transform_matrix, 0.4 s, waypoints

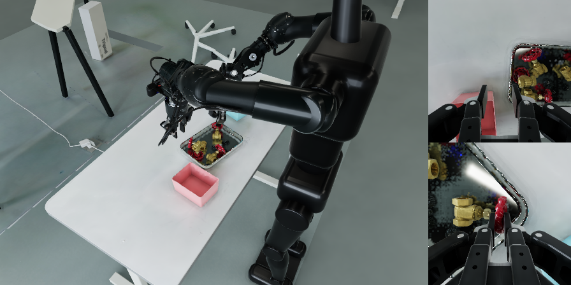R 413 -75 52, 18 8 -98, 51 -86 3, 13. L 448 158 172, 10 -7 -99, -23 -97 4, 35. Camera -94 826 956, 36 -61 -70, -87 -49 -2
right matrix: 0.843 0.505 0.183 0.413 0.500 -0.863 0.077 -0.075 0.197 0.026 -0.980 0.052; gripper: 0.013
left matrix: 0.968 -0.228 0.103 0.448 -0.223 -0.973 -0.065 0.158 0.115 0.040 -0.993 0.172; gripper: 0.035

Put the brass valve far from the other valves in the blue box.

right matrix: 0.785 0.593 0.180 0.425 0.584 -0.805 0.104 -0.119 0.207 0.023 -0.978 0.116; gripper: 0.000
left matrix: 0.968 -0.228 0.104 0.429 -0.222 -0.973 -0.066 0.137 0.116 0.040 -0.992 0.163; gripper: 0.034
